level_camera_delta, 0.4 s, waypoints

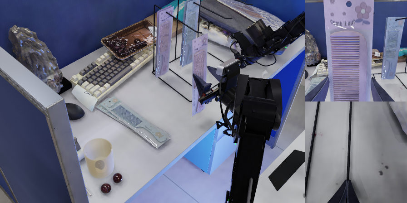R 310 831 1057, -50 78 37, 75 17 64, 4. L 149 652 792, -63 -13 77, 77 4 64, 60. Camera 843, 0 70 72, 100 0 0

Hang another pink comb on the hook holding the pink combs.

R500500500500500500496 L520500524502504500486
